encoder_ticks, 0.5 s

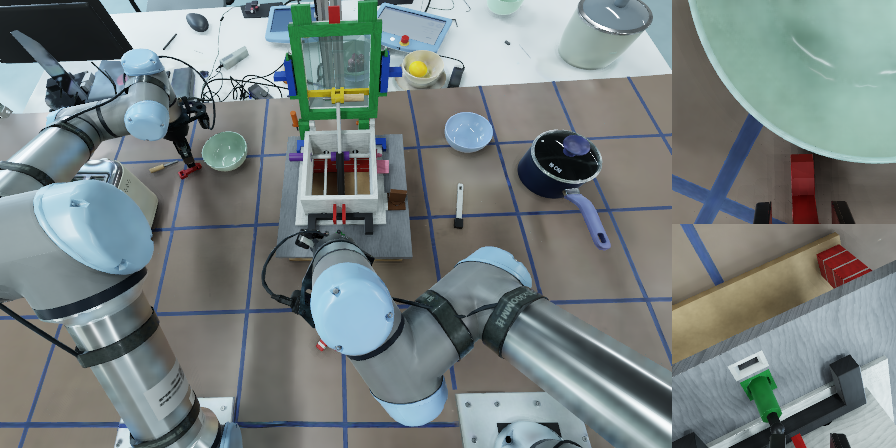R joints 127 -93 122 -153 -104 -124, 400 7 242, 56 11 -82, 30 90 33, 24. L joints -78 -135 -68 -69 98 74, 751 444 49, -8 15 -99, -87 -48 0, 31. Camera 182 -28 795, 41 4 -91, -2 -100 -6
3489,995,3436,313,860,636,24,1163,507,1274,1261,3168,2893,31

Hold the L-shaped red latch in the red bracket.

3444,885,3555,68,1017,1222,23,1164,506,1272,1263,3167,2894,30
